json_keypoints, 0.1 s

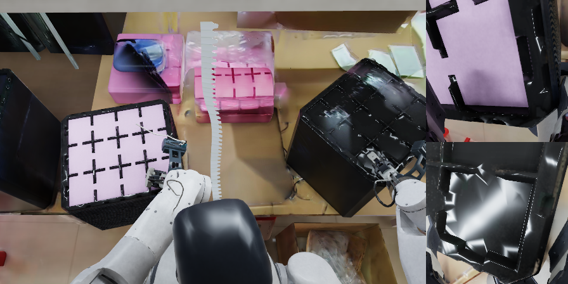R 315 -500 333, 67 -13 -73, -58 -70 -42, 112. L 294 156 288, 38 36 -85, -2 -92 -40, 111. Camera -5 -4 1216, 42 1 -91, 0 -100 -1
{"right": {"points": [234.0, -484.9, 420.2, 353.3, -453.9, 360.5, 276.7, -546.4, 305.6]}, "left": {"points": [249.0, 112.0, 390.4, 293.0, 95.6, 262.1, 295.6, 215.5, 314.3]}}

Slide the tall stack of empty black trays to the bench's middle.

{"right": {"points": [236.2, -475.4, 418.4, 353.7, -444.8, 357.6, 280.7, -534.0, 304.3]}, "left": {"points": [249.1, 120.8, 390.6, 293.0, 108.7, 262.5, 294.6, 224.7, 315.8]}}
